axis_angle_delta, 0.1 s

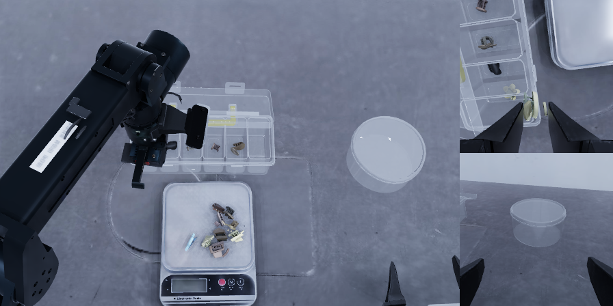R 238 -291 112, 97 8 -22, 9 -99 4, 88. L 416 109 102, 7 -4 -100, -99 11 -7, 20. Camera 8 14 892, 46 -3 -89, 2 -100 4

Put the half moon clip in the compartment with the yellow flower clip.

left position: 2.6 1.4 -0.6; rotation: -0.14 -0.08 0.99 6.7; gripper: 1.5
